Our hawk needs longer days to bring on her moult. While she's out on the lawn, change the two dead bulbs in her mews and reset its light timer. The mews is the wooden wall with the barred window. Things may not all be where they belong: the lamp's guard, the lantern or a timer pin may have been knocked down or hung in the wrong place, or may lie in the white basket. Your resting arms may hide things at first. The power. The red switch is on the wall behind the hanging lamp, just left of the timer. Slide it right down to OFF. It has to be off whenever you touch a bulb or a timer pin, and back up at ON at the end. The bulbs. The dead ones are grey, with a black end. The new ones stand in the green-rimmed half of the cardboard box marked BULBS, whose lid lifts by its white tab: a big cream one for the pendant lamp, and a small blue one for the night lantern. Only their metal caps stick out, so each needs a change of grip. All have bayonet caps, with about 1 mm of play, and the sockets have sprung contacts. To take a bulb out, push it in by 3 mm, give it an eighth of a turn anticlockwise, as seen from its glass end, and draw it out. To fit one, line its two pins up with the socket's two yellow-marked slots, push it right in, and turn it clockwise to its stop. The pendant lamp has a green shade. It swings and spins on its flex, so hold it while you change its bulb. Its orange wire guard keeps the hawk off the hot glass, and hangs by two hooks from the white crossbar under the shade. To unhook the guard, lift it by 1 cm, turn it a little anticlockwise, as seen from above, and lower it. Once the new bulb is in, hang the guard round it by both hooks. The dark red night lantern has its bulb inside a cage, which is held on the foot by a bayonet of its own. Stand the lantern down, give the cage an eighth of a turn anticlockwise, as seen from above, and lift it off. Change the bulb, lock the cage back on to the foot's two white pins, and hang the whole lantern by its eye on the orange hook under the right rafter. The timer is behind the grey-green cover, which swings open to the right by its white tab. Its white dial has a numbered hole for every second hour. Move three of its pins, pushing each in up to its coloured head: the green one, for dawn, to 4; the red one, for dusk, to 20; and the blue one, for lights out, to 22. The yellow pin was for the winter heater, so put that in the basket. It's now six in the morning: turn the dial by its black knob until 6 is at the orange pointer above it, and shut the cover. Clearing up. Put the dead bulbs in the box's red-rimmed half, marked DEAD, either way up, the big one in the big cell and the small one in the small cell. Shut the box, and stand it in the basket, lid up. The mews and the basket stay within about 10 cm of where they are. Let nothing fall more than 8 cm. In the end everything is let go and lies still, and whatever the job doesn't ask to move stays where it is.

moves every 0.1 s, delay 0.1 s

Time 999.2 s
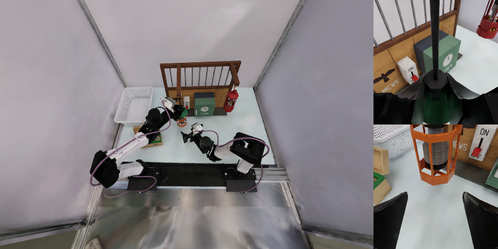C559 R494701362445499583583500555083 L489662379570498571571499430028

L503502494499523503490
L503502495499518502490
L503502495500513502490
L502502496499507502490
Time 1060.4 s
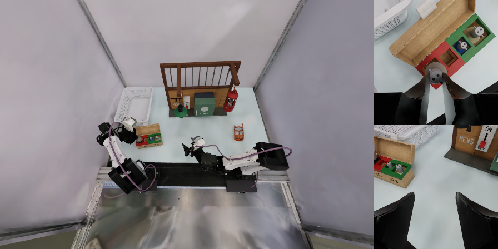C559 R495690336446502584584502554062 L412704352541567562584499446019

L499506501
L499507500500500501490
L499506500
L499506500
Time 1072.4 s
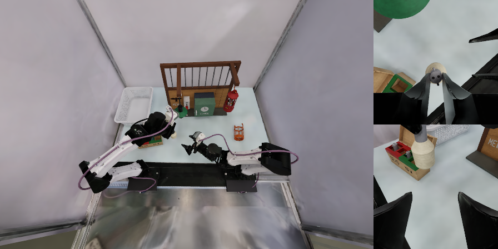C559 R491696339422505562562500579069 L477678348555565552569499428019

R486471500505495508500 L509502491500512501490
R491468503505498509500 L503505495499507501490
R493470505505499509500 L502504497499505501490
R494471505505500509500 L502503497499505501490
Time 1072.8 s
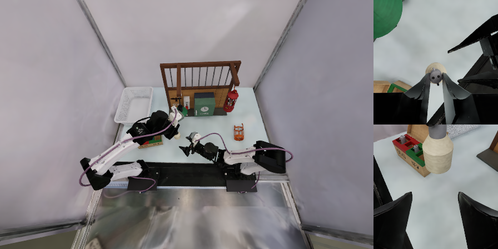C559 R488697337418507557557500582069 L481676345561565546560500420019

R495473505504500508500 L502504497499504501490
R497482503503500505500 L501503498
R499491502 L501502500
R501498501
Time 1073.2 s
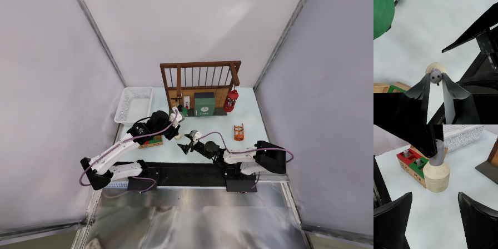C559 R486690339417499556556501583069 L481676344562566543557500418019

R501503500
R501504500
R501504500
R501504500
R501504500
R501503499
R501503499
R501503499
R500504499
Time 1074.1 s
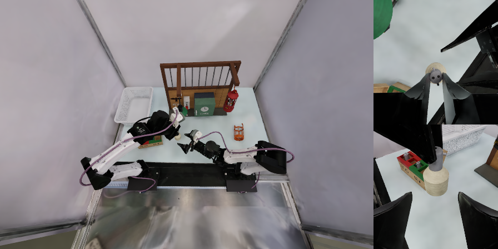C559 R486689339418498556556501583069 L482677344562566542556500417019

R500504499
R500504500
R500503500
R500502500
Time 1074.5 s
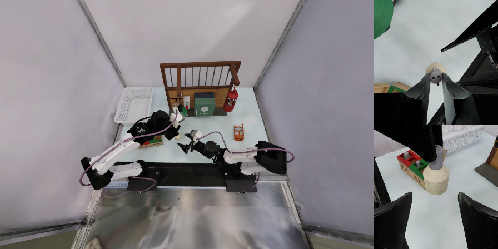C559 R486689339417498556556500583069 L481677344562566542556500417019

R494504505500501499500
R489506509500501498500
R489505510
R487500511
R487494511
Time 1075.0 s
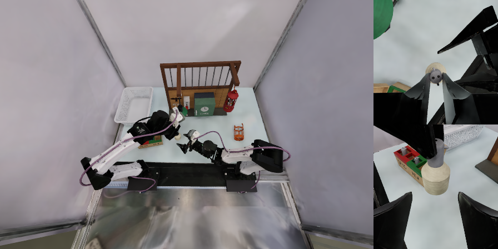C559 R484693340418502557557499582069 L481677344562566542556500417019

R486494510
R489495508
R490495506
R490493506
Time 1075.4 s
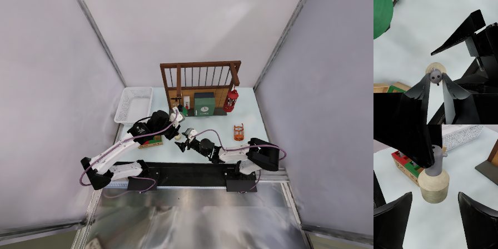C559 R482693343418503557557499582069 L481677344562566542556500417019

R488492507502500503500
R488492508502500503500
R490492508502500503500
R493492506502500503500
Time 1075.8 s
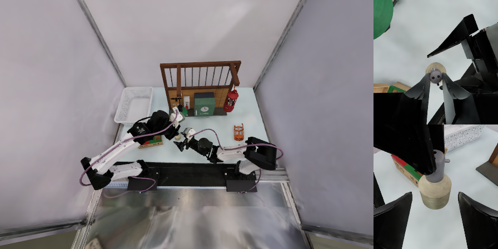C559 R479693344418503557557499582069 L481677344562566542556500417019

R495491505502500503500
R496492503502500503500
R496492503502500503500
R496492503502500503460
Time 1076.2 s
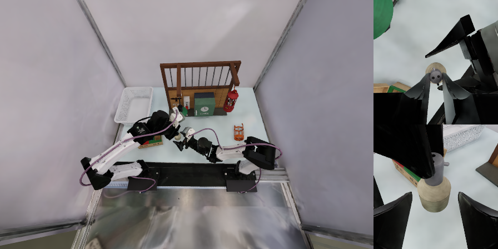C559 R479693344418503558558499582069 L481677344562566542556500417019

R496492503502500503460
R496493503501500502460
R497494502501500502461
R498494502501500502461
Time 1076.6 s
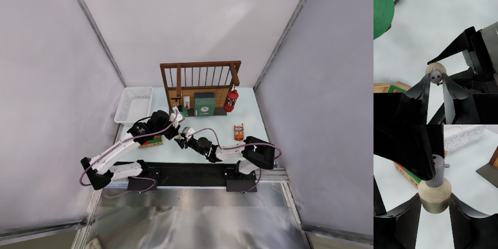C559 R478693345418502557557499582039 L481677345562566543557500418019

R498494501501500502461
R498494501
R499494501
R499494500
R499494500 L501500498
R499494500 L501500499
R499494500 L501500498
R499495500 L501501499
R499495500 L502501498
R499495500 L501501499
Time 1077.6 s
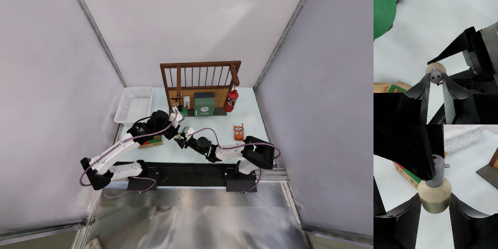C559 R478692345418502557557499582039 L481677345562566543557501418019

R499495500 L501501499
R499495500
R500496500
R500496500 L501501499
R500496500 L501501499
R500496500 L501501499
R500496500 L501501499
R500496500 L501501499
R500496500
R500496500 L501501499500500500524
R500496500 L501501499500500500524
R500496500 L501501499500500500523
R503511499498500496490 L499501502
R504517497498499494490 L498502502
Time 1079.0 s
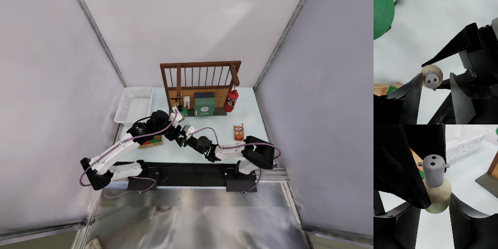C559 R477687346418495557557500582039 L481676345563565543557499418042

R504517497498499494490 L498502502
R504517497498499494490 L498502502
R504517497498500494490 L498502501
R504517498498500495490 L498502501
R504516498498500495490 L490493496
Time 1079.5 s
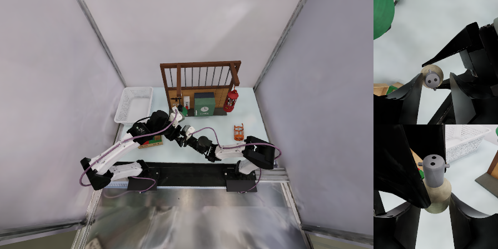C559 R477687346418496557557500582039 L481677345562565543557499418042

R503515498498499495490 L483483490
R502511499498500496490 L476475488502500498500
R500506499 L472465488504500495500
R516512511499506500490 L475462506511502485522
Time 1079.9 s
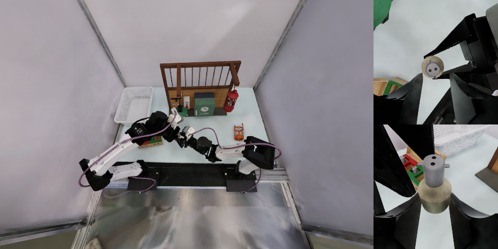C559 R478691345418500557557499582039 L478676342561567542557499418042

R531519522499512500490 L478466522516504478522
R543525533500517501490 L484473536521507471516
R546520541500521503490 L493477542525511468500
R535511542502519506490 L503472543529515466500
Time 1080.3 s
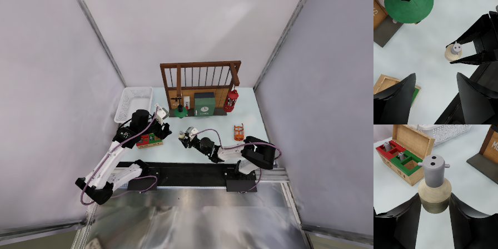C559 R487699349423506564564498577039 L467671350569550552563496422064

R525508539502517506490 L508462543533516465500
R510504536502512506490 L516457537532515470500
R500499533502509505490 L522456531528513475500
R489493532502506506490 L531458525523511484500
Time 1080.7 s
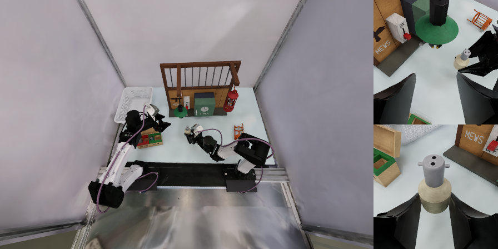C559 R495705359433506574574498567039 L467671364581518555557493418064

R479486534503504506490 L535465522517507490500
R480482527503502507490 L528472512512505494500
R486485518503501506490 L515474507510501495500
R493491509502501504490 L501473506509498496500
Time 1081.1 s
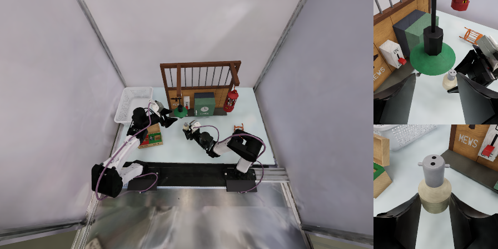C559 R492705367437504577577498564039 L477669369588506548548495413064

R494493507501500504490 L498475505508498497500
R494493507501500504490 L497479504507498498500
R494492507501500504490 L498480503506499498500
R494492506502500504490 L498481502506499498500
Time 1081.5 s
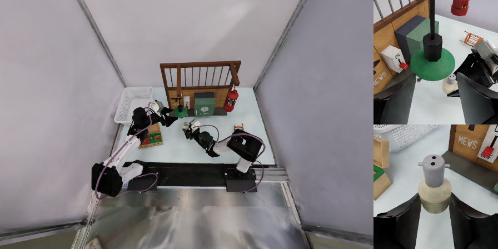C559 R491705368437504577577499563039 L478667370587503549549497413064

R496492504502500503490 L499484501505499498500
R498494502 L498490501503499499500
R499497501 L499496500
hold
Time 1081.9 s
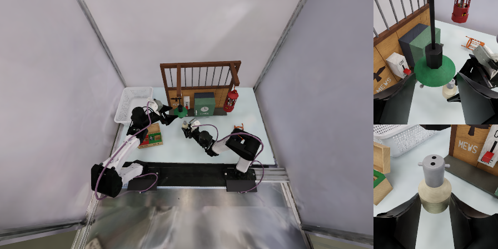C559 R490703369437501577577500563039 L477662370587499549549501413064

L499502500
L499502500
L499502500
L500503500
L500503500
L499503500
L500503500
L500503500
L500503500
L506503505
L513503509498500500500
L519504513
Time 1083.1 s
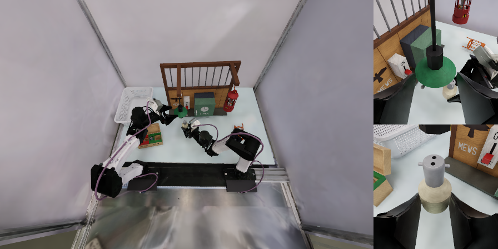C559 R490703369437500577577500563039 L477662371587499550550501413064

L522502515
L518499510
L516495509
L515493508503500498500
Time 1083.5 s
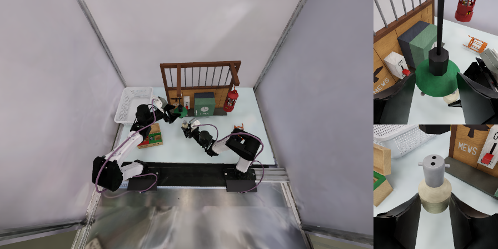C559 R490703369437500577577500563039 L482665375586503551551498414064

L516492508503500497500
L513494506503501498500
L512494505503501498500
L512493504503501498500
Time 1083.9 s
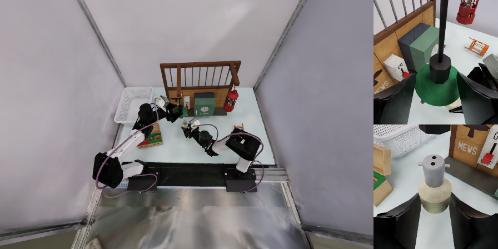C559 R490703369437500577577500563039 L484665377586502551551497414064

L514493505503501498500
L515494505503501498500
L513494505502501499500
L510494503502501499500
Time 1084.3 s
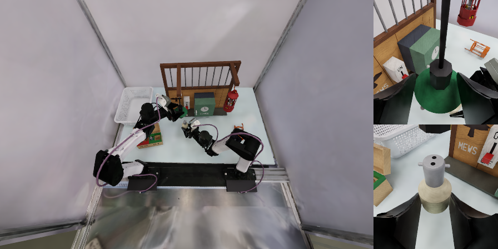C559 R490703369437501577577500563039 L486665378586501551552498414064

L508493501503501499500
L507495500502502499500
L507497499
L507497499502502499500
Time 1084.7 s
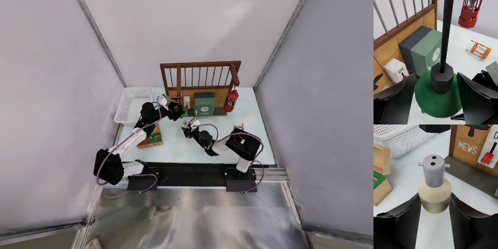C559 R490703369437501577577500563039 L487664379585501552552498415064

L506497499
L505496499
L502497500
L501498500
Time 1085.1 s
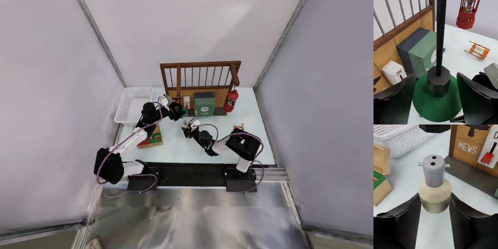C559 R490703369437501577577500563039 L489663378586500551551499414064

hold
hold
hold
L500501500499500500460
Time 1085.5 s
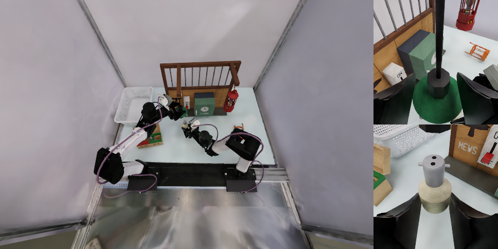C559 R490703369437501577577500563039 L489663378586499551551499414064

L500501500499500500460
L500501500499500500460
L499501500500500500472
L499501500500500500472
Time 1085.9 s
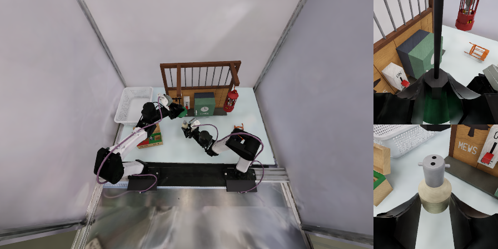C559 R490703369437501577577500563039 L489663378586499550550499414028

L499501501500500500472
L498501502500496501490
L497501503501493501490
L497501503501493501490
L496501503501493501490
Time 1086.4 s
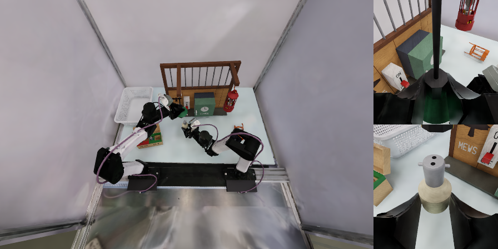C559 R490703369437501577577500563039 L490663378586499551551499414028

L494501503500494501490
L494501503500495501490
L494501502500495501490
L494501502500495501490
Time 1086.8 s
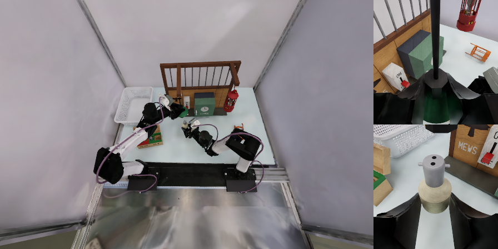C559 R490703369437501577577500563039 L490663378585499552552499415028

L494501502500496501490
L495501502500497501490
L496501501
L497501500
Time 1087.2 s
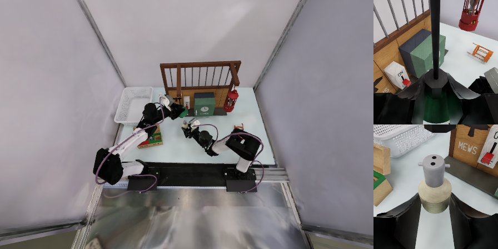C559 R490703369437501577577500563039 L490663378584500554554500416028

L498501500
L498501500
hold
hold
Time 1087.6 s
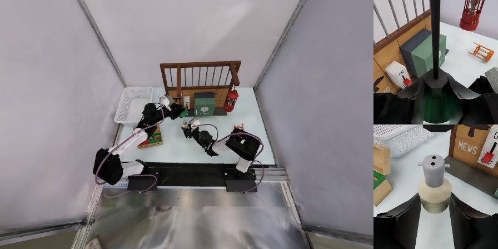C559 R490703369437501577577500563039 L489663378584500555555500416028

hold
R496501506
R492502513500499500490
R488502518
R487501520500498500490
R489499517
R490498513
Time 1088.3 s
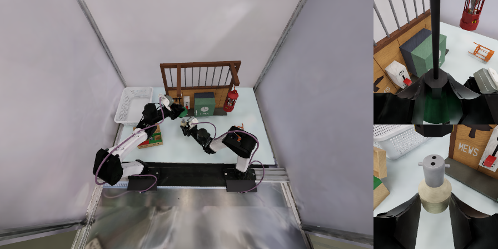C559 R487704373436501577577500564039 L489663378584500555555500416028

R492499511
R492498510
R495499508
R497496506
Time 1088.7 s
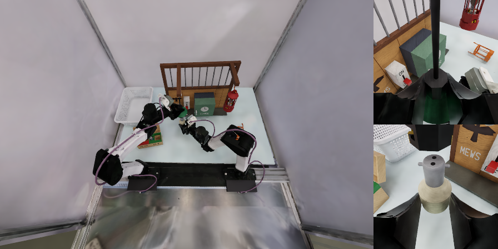C559 R485704376435501576576500565039 L489663378584500555555500416028

R498492505500499500490
R498492504
R499491504
R499490503
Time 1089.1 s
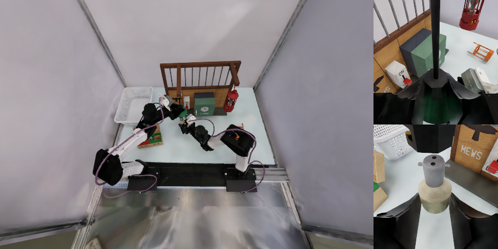C559 R484704377435503576576500565039 L489663378584500555555500416028

R499489503
R499488504
R499488504
R500488503
